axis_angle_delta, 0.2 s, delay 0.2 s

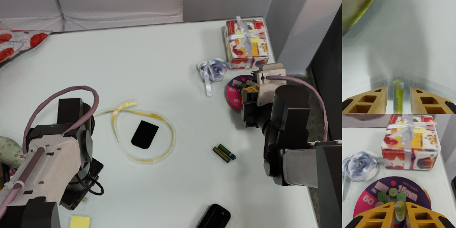R 483 -190 48, 89 6 -45, 6 -100 -1, 9. L 306 204 14, 0 20 -98, 81 -58 -11, 22. Camera 60 32 786, 46 -4 -89, -9 -100 0

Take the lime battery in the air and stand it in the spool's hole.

right position: 0.0 -0.4 0.1; rotation: -0.03 -0.92 0.39 0.8; gripper: 0.4
left position: 0.0 0.0 0.0; rotation: 0.07 1.00 0.01 0.1; gripper: 2.2
